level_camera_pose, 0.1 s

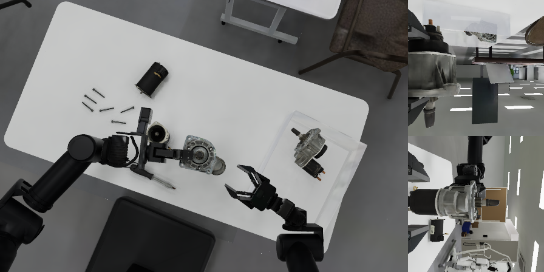R 83 962 -21, -83 0 56, 56 0 83, 59. L -36 931 37, 100 1 -9, 1 -100 1, 74. Camera 1156, 0 99 10, 100 0 0
R521741245417500556556500583059 L491733259600501491501400501074

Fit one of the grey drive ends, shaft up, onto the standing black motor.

R521741244417500556556501583059 L491733259600501491501400501033
